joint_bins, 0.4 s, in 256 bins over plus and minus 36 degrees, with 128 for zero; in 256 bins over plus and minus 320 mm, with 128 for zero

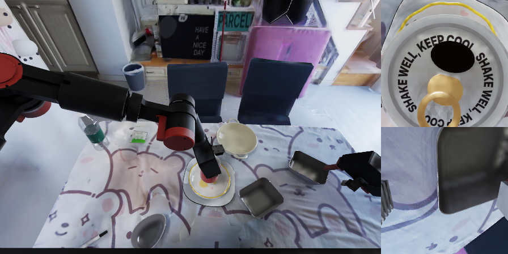R joints 33 47 -86 -103 67 3 -66, 399 -511 86, 42 16 -89, 56 73 39, 70. L joints -17 105 20 -82 -105 53 -18, 404 -67 149, 9 -29 -95, -96 -27 -1, 64. Torso joints 522. Base. Head 0 49. Camera 108 0 671, 66 0 -75, 0 -100 0

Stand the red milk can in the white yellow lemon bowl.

128 128 128 128 128 128 128 254 135 129 136 128 135 120 125 207 128 128 128 128 128 128
